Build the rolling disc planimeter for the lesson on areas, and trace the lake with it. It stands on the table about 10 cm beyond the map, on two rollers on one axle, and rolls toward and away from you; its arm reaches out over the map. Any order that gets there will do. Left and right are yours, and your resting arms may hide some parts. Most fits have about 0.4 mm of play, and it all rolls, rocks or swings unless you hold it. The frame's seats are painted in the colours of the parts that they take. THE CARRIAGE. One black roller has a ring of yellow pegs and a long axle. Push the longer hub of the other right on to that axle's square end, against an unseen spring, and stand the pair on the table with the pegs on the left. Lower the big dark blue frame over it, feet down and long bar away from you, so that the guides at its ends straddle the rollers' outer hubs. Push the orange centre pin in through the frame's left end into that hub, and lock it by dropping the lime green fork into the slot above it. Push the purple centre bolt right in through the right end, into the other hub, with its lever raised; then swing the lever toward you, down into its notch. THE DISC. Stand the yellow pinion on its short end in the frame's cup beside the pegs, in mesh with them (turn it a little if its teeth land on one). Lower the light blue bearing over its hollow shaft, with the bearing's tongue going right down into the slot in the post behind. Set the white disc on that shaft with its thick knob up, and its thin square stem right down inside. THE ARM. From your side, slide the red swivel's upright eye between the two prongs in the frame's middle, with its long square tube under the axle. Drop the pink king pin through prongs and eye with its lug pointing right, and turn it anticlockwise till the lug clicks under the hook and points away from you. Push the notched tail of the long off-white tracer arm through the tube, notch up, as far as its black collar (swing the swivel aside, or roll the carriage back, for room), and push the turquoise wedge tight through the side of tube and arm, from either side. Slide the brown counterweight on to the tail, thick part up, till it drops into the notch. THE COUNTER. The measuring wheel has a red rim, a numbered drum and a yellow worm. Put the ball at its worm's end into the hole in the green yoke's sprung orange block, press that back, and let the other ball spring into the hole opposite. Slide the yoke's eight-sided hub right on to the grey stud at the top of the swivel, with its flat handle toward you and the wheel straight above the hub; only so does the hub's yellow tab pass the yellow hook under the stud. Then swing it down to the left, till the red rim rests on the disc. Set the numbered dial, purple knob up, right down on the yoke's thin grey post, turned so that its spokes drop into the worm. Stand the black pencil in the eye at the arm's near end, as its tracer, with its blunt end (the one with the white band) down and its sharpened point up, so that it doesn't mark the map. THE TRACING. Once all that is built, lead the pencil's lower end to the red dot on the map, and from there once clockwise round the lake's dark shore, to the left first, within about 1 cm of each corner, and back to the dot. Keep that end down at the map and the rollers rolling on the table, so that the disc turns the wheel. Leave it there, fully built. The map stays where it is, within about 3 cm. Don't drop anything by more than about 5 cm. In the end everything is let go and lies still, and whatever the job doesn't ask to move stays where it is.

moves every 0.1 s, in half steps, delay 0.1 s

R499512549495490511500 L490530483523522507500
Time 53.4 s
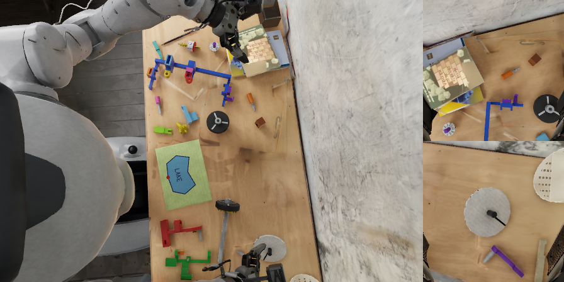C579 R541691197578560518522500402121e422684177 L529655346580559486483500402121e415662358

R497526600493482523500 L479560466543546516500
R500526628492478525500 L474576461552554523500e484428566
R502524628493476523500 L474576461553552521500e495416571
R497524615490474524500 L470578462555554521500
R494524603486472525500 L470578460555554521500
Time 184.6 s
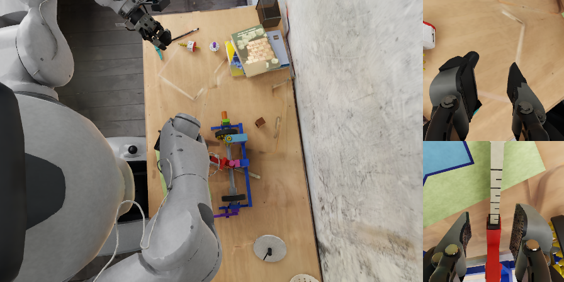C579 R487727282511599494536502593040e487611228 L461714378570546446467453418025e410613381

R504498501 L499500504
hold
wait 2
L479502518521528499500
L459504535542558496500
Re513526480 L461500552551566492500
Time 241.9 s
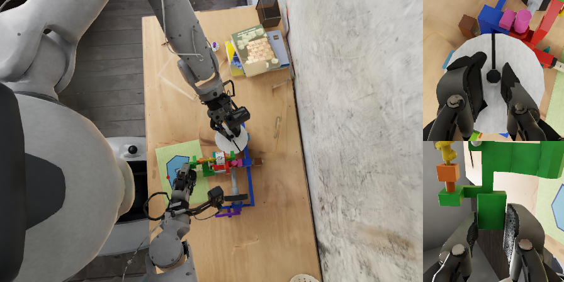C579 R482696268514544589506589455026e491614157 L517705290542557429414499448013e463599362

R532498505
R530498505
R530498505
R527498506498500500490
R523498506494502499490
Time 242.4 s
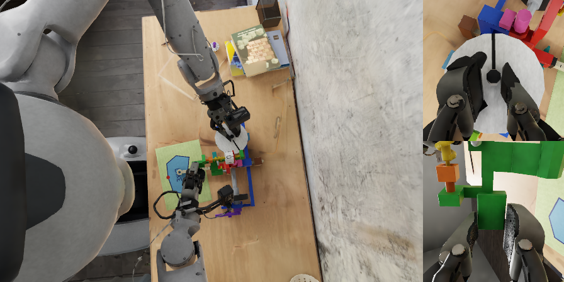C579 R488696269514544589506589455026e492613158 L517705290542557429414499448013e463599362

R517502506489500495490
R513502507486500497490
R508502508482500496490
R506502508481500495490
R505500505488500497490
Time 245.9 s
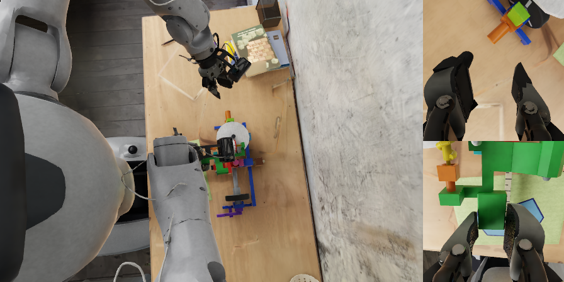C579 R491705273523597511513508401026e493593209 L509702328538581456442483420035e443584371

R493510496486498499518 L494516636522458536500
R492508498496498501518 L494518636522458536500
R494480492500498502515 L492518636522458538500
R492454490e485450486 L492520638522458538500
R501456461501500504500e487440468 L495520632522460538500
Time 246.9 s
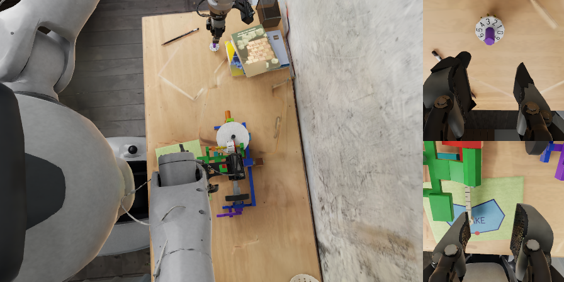C579 R497697258525597504515500401041e489579201 L504715387493600498513499401038e461594363

R530502375 L506500501
R525504376 L506498501
R523504378 L504498501
R522504380
R522504380
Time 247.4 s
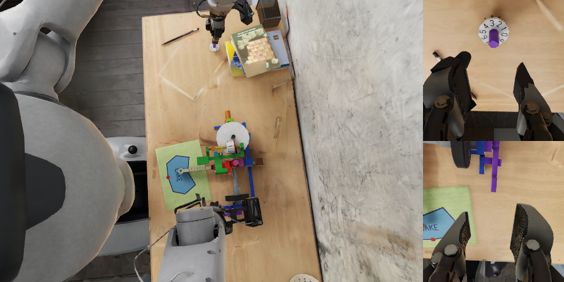C579 R508696227525597503516499401041e484571181 L503717388491600499513500401038e461596363

R520506379
R505506425
R490506471
R484506496
R484508496
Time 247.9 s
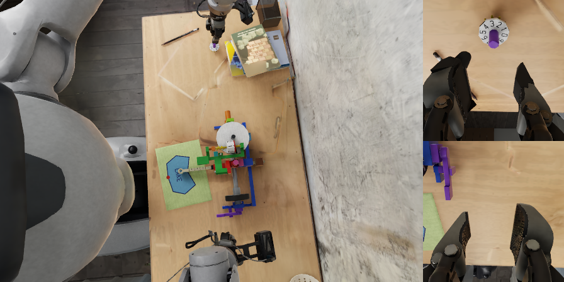C579 R514696210525597503514499401041e480568170 L503716388492600499513500401038e462596363

R484508496
R487506495
R490504498
R496502499
hold
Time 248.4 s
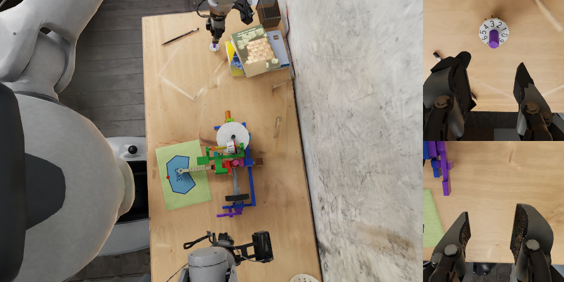C579 R512697209523597502514499401041e480569170 L503716388492600499513500401038e462596363

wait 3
L500524500
L500548500500504500500
L492560498
L490556500
L494544499
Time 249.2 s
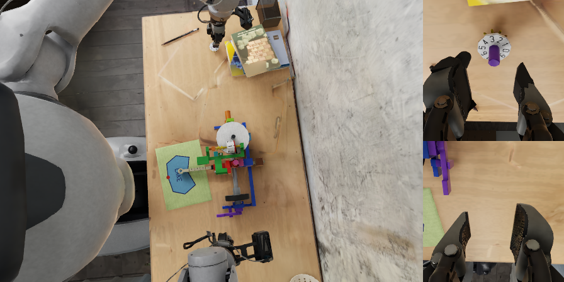C579 R512697209523597502514499401041e480569170 L504725389492600499512500401038e464602362

L494534499
L496522499
L496514499
L499506498500502500462
L499504498500502500462
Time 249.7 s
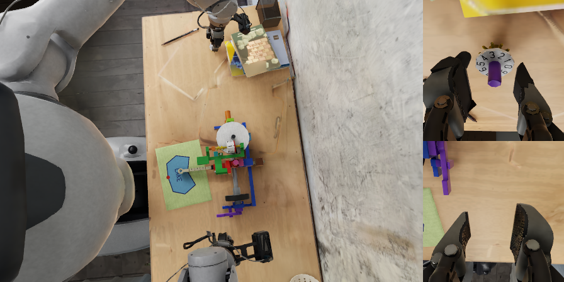C579 R512697209523597502514499401041e480569170 L503731389492600499512500401032e465607361

L496502499500502500475
L496502501500500500489
L496502501500500502489
L496502501500500502489
L498478500
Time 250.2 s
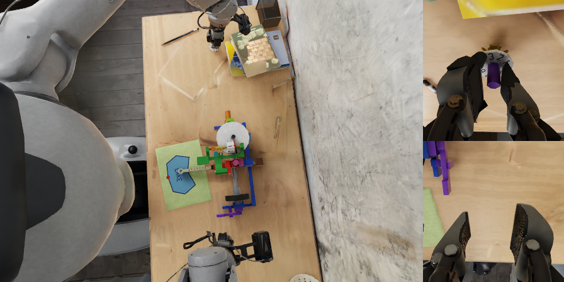C579 R512697209523597502514499401041e480569170 L503731389492600499511500401012e465607361

L498454500
L502442500
L503444497
L500448457500502500490
L501448420
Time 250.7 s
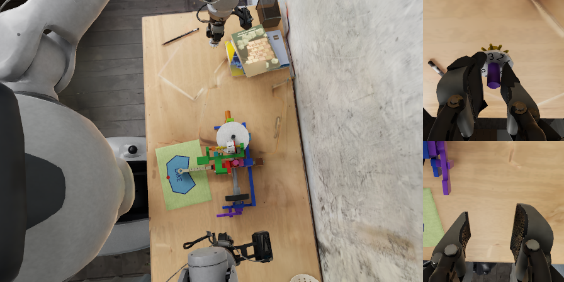C579 R512697209523597502514499401041e480569170 L503720387492600499511500401012e463597362

L501450385499506498490
L501452375499506498490
L498456370498508500490
L500456369498506500490
L500456369496506499490
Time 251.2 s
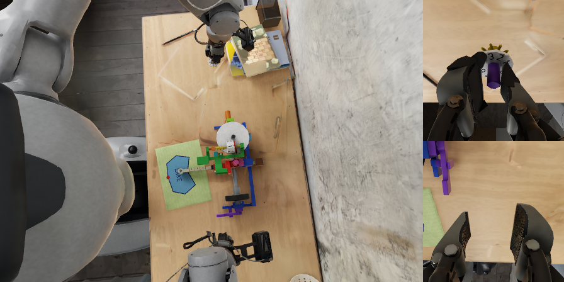C579 R512697209523597502514499401041e480569170 L502709359492600500508501400012e461582358

L500456369496508499490
L500456370498508500490
L500456369499506498490
L500458369499506498490
L498458368498508500490
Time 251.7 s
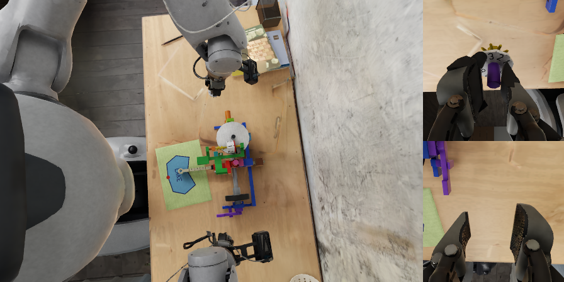C579 R512697209523597502514499401041e480569170 L502699326493600499504499400012e464573349

L498458368498508500490
L500458369498508500490
L502462371498506500490
L505468374499506498490e527502449
L511488404e529514457
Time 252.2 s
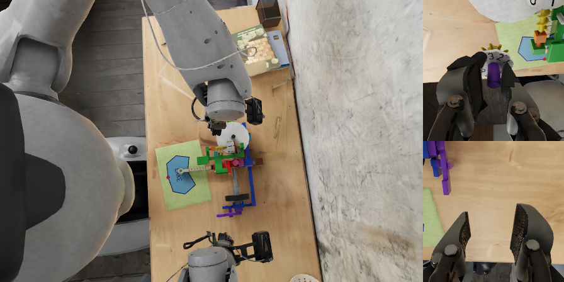C579 R512697209523597502514499401041e480569170 L502689294493600499500499400012e469569336

L513506429
L518520449
L520524449
L513514470
L503504488
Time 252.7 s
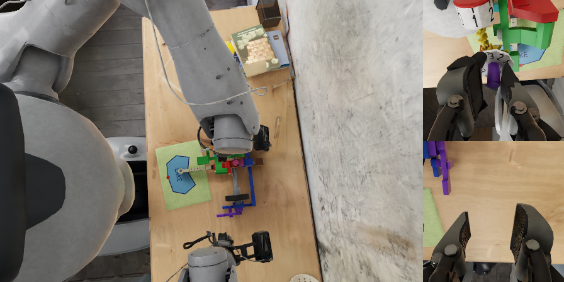C579 R512697209523597502514499401041e480569170 L506691279494600498498498400012e475573327

L500500498
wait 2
L501508496498498501490
L501516494495498503490
L501516496
L500510500
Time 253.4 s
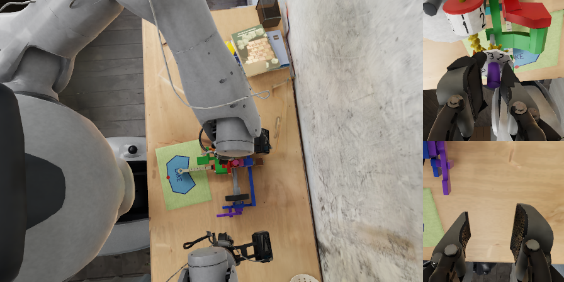C579 R512697209523597502514499401041e480569170 L506693277493600497499496400012e477575326

L501508502
L501508502
L502516500
L500524500
L500522502
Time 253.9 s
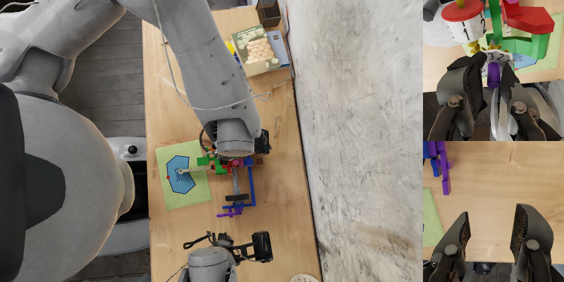C579 R512697209523597502514499401041e480569170 L506695277493600496499496400012e478577326

L500516500
L500512500
L500512500
L500508500
L500504500
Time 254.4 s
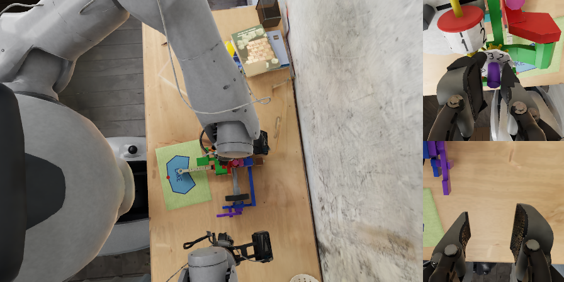C579 R512697209523597502514499401042e480569170 L506699277493600496499496400012e479580326

hold
hold
L500502502500500500515
L500502502500500500515
L499476504500502500512
L499450506
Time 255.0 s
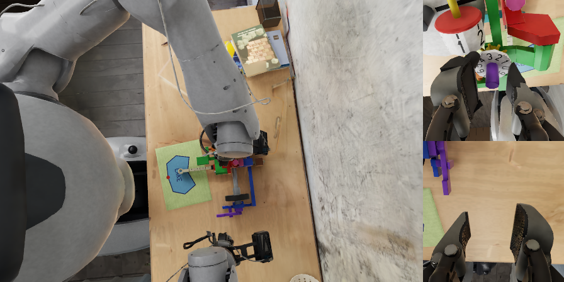C579 R512697209523597502514499401042e480569170 L506699277492600496499496400024e479579326

L492464550502528499500
L483492590506554499500
L470514625512562501500
L470518626513566499500
L467522630512568501500
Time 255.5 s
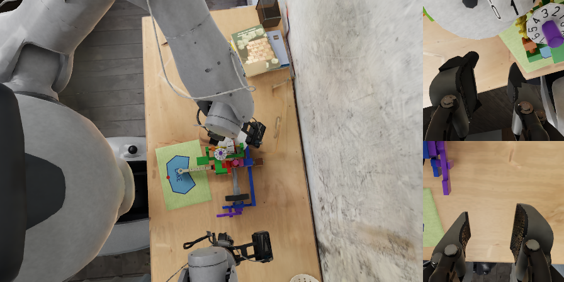C579 R512697209523597502514499401042e480569170 L502696295493600504460500409026e473572330

L468522628512568501500
L469522630512566501500
L468520628512566501500
L468522628512566501500
L464522627512566503500
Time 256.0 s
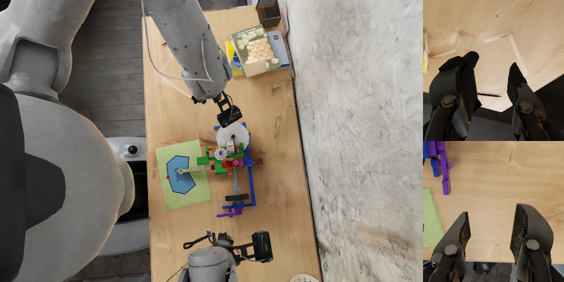C579 R512697209523597502514499401042e480569170 L496701324499599515416508447026e468567335

L464522627512566503500
L464522627510566502500
L464522627510566502505e491508529
L461522629512566501505
L460524626512566501500
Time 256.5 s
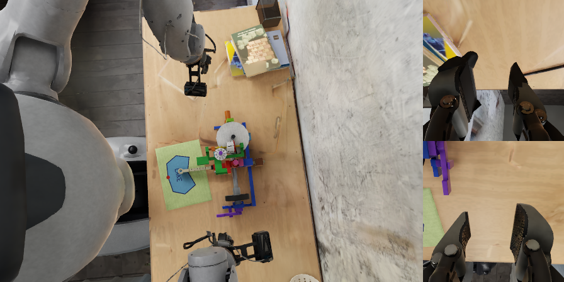C579 R512697209523597502514499401042e480569170 L489707359513597522402510516028e466568341

L459524628512566503500
L459524630511566505500
L458526632512566503500
L459526630512564503500
L457526628512564503500e519588533
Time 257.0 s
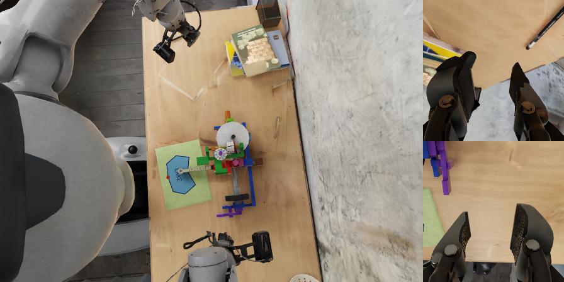C579 R512697209523597502514499401042e480569170 L483713386526595518427507568030e468578347

L470544593510546502500e513590530
L471562561507526504500
L487544520501512502500
L495516503
L503502497
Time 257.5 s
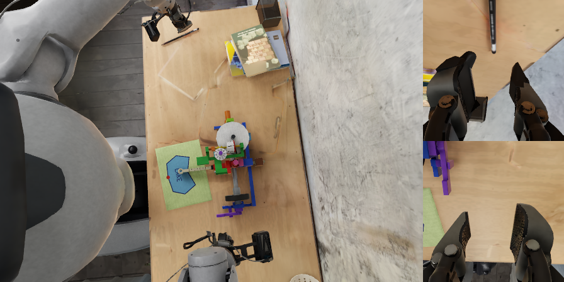C579 R512697209523597502514499401042e480569170 L476723406530594515456500590030e470597355

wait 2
L504524499
L504548501499500498500
L500558498
L498554500
L502542499
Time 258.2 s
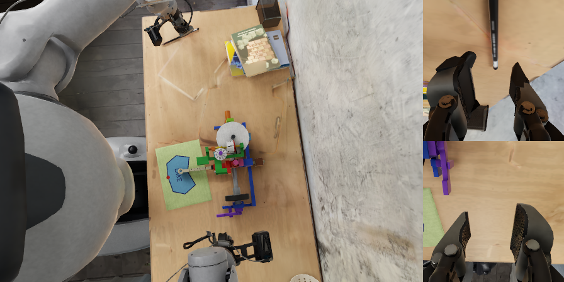C579 R512697209523597502514499401042e480569170 L477731406531594514456501590030e470603357

L500532500
L500520500
L498512500
L500506500500500500470
L500502502500500500470
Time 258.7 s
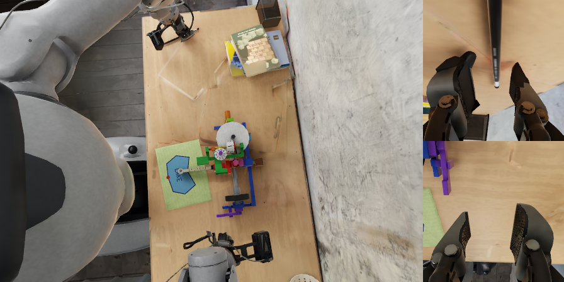C579 R512697209523597502514499401042e480569170 L477737406531594514456501590030e469609358

L500500502500500500482
hold
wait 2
L498476500
L498452500
L502444484495496503496
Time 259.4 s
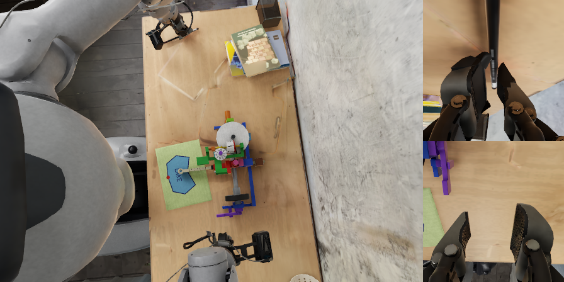C579 R512697209523597502514499401042e480569170 L476734406530594514456501590005e469607357

L504450468489492504496
L501466426477484511496
L496478394467476519496e510450474
L503482375461476517496e508454475
L503484375461476517496
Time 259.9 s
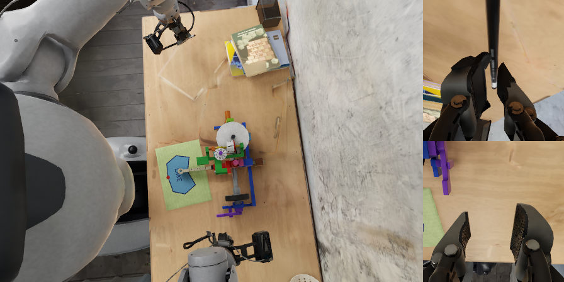C579 R512697209523597502514499401042e480569170 L475726389518598499443512582005e471594353

L499484374460476519496
L503484375461476517496
L501484375461474517496
L499486374460474519496
L499486374460474519496e497502505
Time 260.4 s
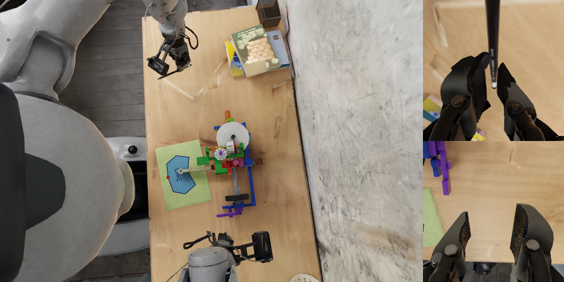C579 R512697209523597502514499401042e480569170 L473723357504594467423524559005e469587353

L499484374460474519496e499510504
L495486375460476521496
L495486375460476519496
L495486373460474519496
L491486373460474521496
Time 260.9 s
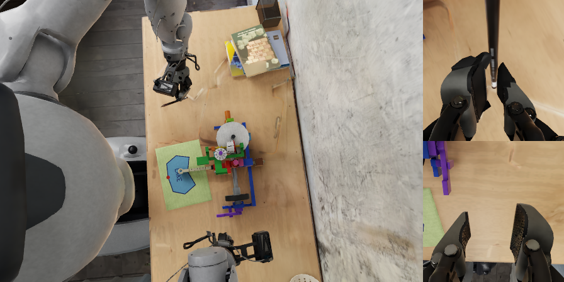C579 R512697209523597502514499401042e480569170 L472719329500579439409525533005e468590355

L491486373460474521496
L491486374460476521496
L491486374460476521496
L491486374460474521496
L492488379462476520496
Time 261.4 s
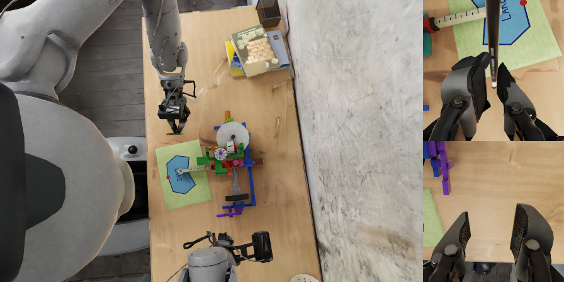C579 R512697209523597502514499401042e480569170 L471715294506551414401512500005e467604359

L491490381464478520496e512578482
L497498409478488513496e518558476
L498508438491498504496
L509512453
L509514453
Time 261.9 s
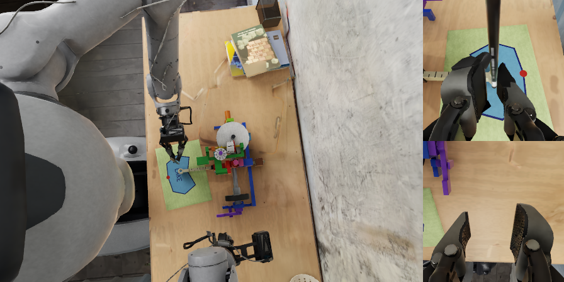C579 R512697209523597502514499401042e480569170 L470714271512533407401500487005e470617356

L505508470
L501502488
hold
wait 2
L504506501500498502496
L506512501
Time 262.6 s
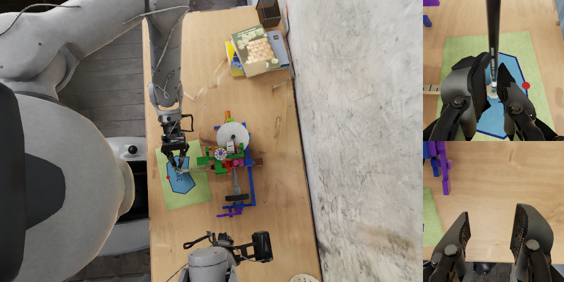C579 R512697209523597502514499401042e480569170 L471716267512533406401500487005e472620353

L502514500
L499510498499500504496
L499508498
L500506500
L500506500
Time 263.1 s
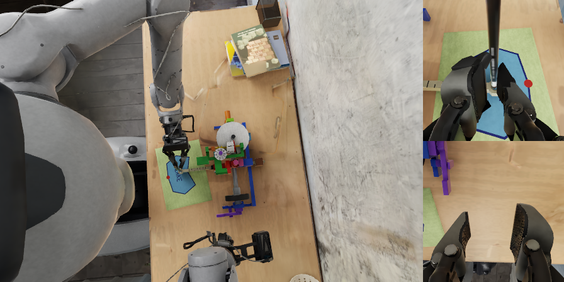C579 R512697209523597502514499401042e480569170 L472719267512533406401498486005e472623352

L498508500
L498512500
L500516500
L500516498
L500516498
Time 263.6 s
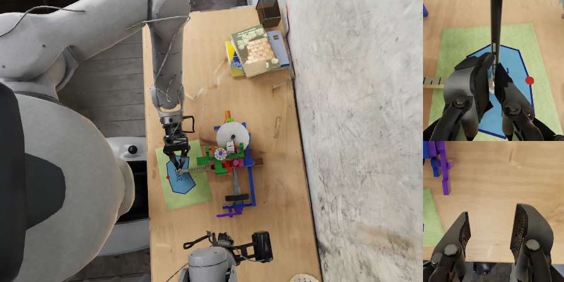C579 R512697209523597502514499401042e480569170 L472722267512533406401498486000e472625352

L498514500
L500500500
L500500500
hold
hold
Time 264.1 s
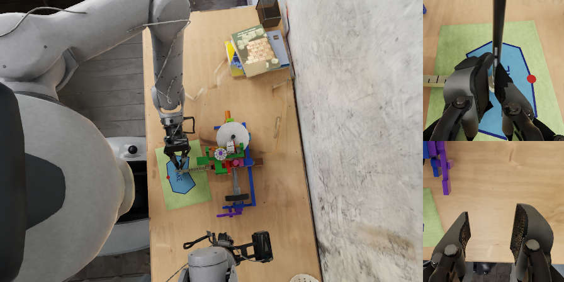C579 R512697209523597502514499401042e480569170 L472723267512533406401498486000e472627351

hold
hold
L500500500500500500520
L500500500500500500520
L499502494500500500516
L499504487
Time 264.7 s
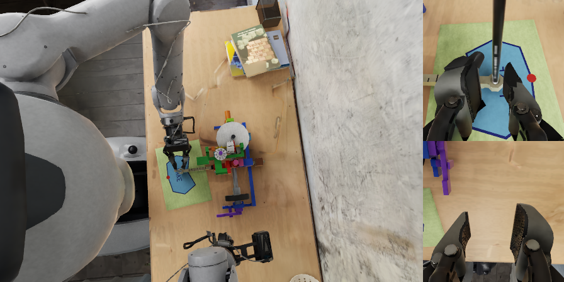C579 R512697209523597502514499401042e480569170 L472723267512533406401497486017e472627351

L500506484
L499506485
L500504492500500498480
L500502498500500500480
L502502500500500500490
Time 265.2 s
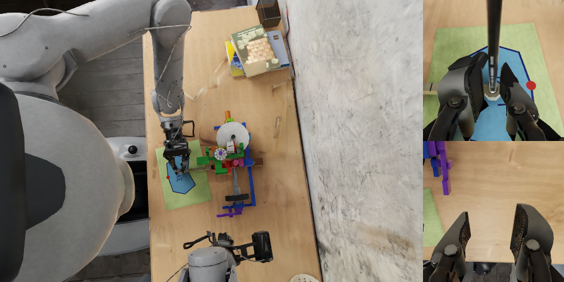C579 R512697209523597502514499401042e480569170 L472724264512533406401497486009e472629349

L500502500500500500494
L500502500500500500494
L500502500502500500494
hold
hold
hold
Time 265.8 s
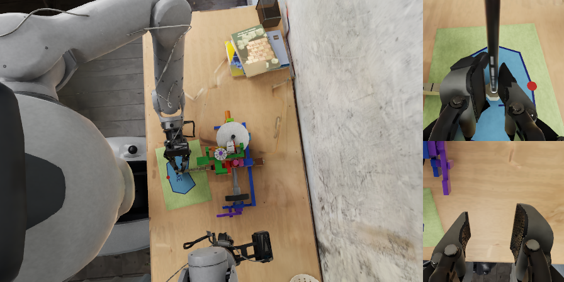C579 R512697209523597502514499401042e480569170 L472724263512533406401497486007e472629349

hold
L490500498498500500494
L481500495
L471500493
L465500492498502501494
L465500492496502501494
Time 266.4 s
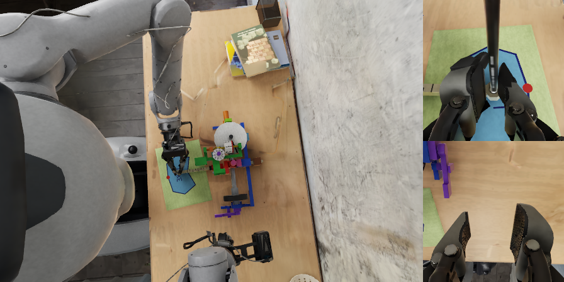C579 R512697209523597502514499401042e480569170 L470724262513532406401499486007e472630349

L467500492
L467500492496500501494
L465498492
L465498492496502501494
L467498492
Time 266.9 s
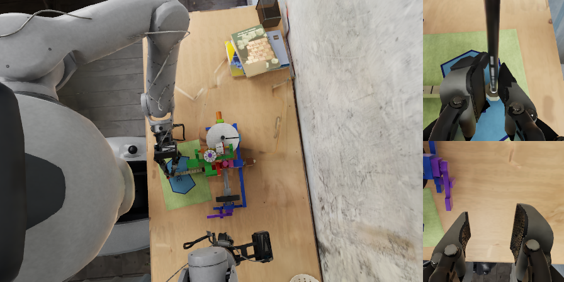C579 R512697209523597502514499401042e480569170 L464724261514529405401499485007e471633349

L479500495
L488498497
L493498513
L492498525
L492500533
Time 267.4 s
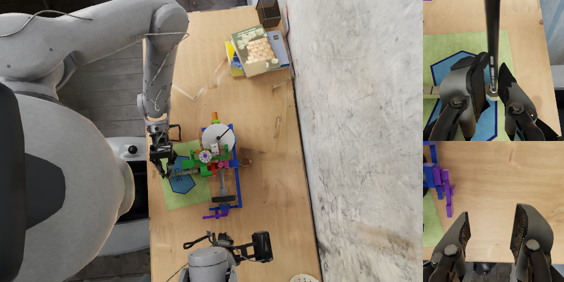C579 R512697209523597502514499401042e480569170 L460724261513528405401499486007e470634349

L495500532
L496500532
L496500534
L496500534
L494500534
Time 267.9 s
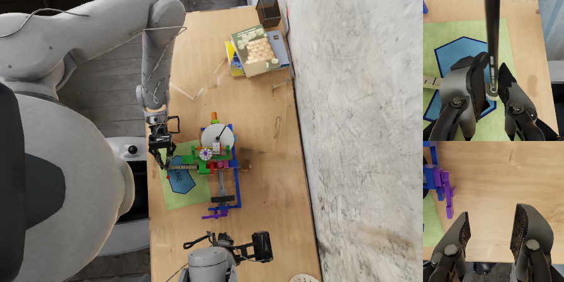C579 R512697209523597502514499401042e480569170 L459724268513528405401498486007e468632353

L504500528
L515500524
L522500522
L525500523
L525500523
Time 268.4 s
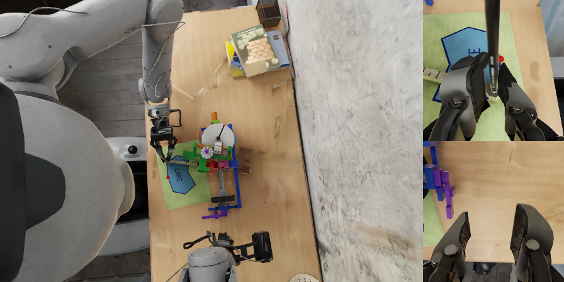C579 R512697209523597502514499401042e480569170 L460724274512528405401497487007e467631355

L527500523
L528500521
L530500521
L534500514
L538500505
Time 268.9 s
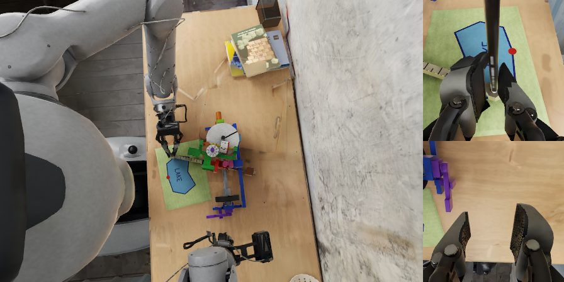C579 R512697209523597502514499401042e480569170 L465724278511528405401497487007e467629355

L541500500
L548500499
L548500499
L546500499
L544500498
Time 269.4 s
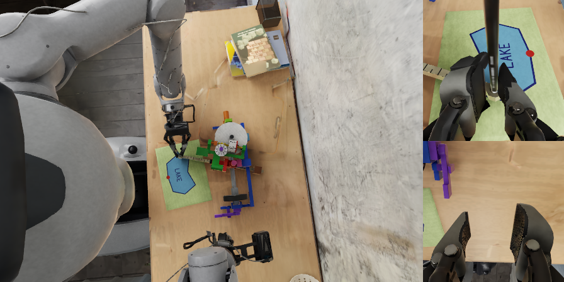C579 R512697209523597502514499401042e480569170 L472724278511528405401497487007e469629354

L545500500
L533500502
L522500503
L510500502
L508500502
